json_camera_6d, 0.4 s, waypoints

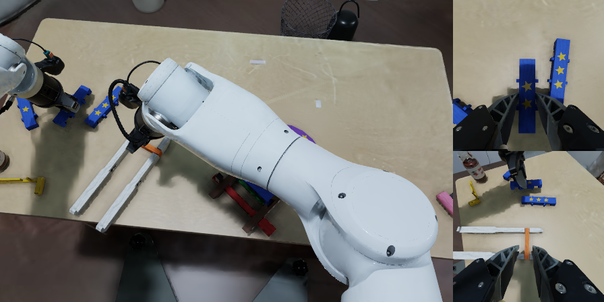R -178 -41 715, -44 14 89, 51 -78 37, 21. L -396 -113 832, 11 18 98, 90 40 -18, 27. Camera 745, 0 -41 -91
{"right": {"position": [-0.178, -0.041, 0.715], "rotation": [-0.744, -0.612, -0.269, 0.507, -0.779, 0.370], "gripper": 0.021}, "left": {"position": [-0.396, -0.113, 0.832], "rotation": [0.423, -0.898, 0.121, 0.899, 0.399, -0.179], "gripper": 0.027}}

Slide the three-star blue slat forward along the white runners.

{"right": {"position": [-0.178, -0.041, 0.715], "rotation": [-0.744, -0.612, -0.267, 0.508, -0.778, 0.370], "gripper": 0.022}, "left": {"position": [-0.405, -0.108, 0.842], "rotation": [0.424, -0.897, 0.125, 0.900, 0.402, -0.168], "gripper": 0.000}}
